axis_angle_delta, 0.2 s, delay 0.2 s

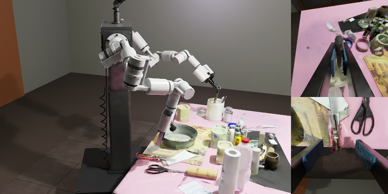R 210 -542 127, -24 10 -96, -36 -93 0, 60. L 640 -33 219, 61 -49 -63, -63 -78 0, 9. Base. Camera 40 -2029 905, 6 94 -34, 100 -6 0

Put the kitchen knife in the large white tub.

right position: -1.2 0.7 -3.7; rotation: -0.96 -0.19 0.20 0.7; gripper: 6.0
left position: 0.0 0.0 0.1; rotation: -0.75 -0.58 -0.32 0.1; gripper: 0.0
base: 0.0 0.0 0.0
